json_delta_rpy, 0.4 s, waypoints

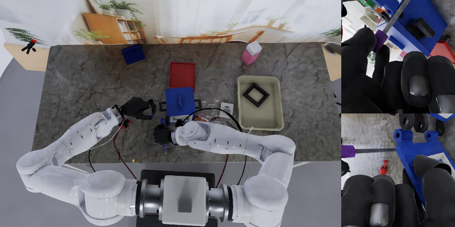R 321 92 100, 48 1 -88, 14 -99 6, 6, tips -1 -137 205, 3 -142 191, -25 -123 111, 3 -113 108, 6 -116 93. L 373 135 178, -37 -89 -27, 92 -39 0, 12, tips 23 144 193, 30 159 182, -4 137 98, 19 125 96, 23 129 78. Camera -14 32 1277, 34 2 -94, 4 -100 0

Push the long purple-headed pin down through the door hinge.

{"right": {"position": {"x": 1.1, "y": -3.7, "z": -2.6}, "rotation": {"roll": 0.0, "pitch": -0.1, "yaw": -0.1}, "grip": 0.00, "thumb": {"thumb_x": -0.4, "thumb_y": 0.3, "thumb_z": 0.3}, "index": {"index_x": -0.1, "index_y": -0.3, "index_z": 0.2}}, "left": {"position": {"x": -0.1, "y": 0.0, "z": -0.1}, "grip": 0.00, "thumb": {"thumb_x": -0.3, "thumb_y": 0.2, "thumb_z": 0.0}, "index": {"index_x": 0.0, "index_y": 0.2, "index_z": 0.1}, "middle": {"middle_x": -0.1, "middle_y": 0.1, "middle_z": -0.1}}}
